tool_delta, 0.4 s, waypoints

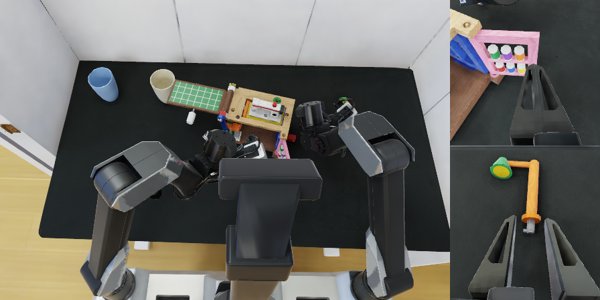R 339 916 485, 59 55 59, 62 17 -77, 30. L 110 818 307, 87 43 23, 24 3 -97, 0. Camera 968, -1 92 39, 100 1 0

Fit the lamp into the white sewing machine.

R503504565496502501499 L500500500
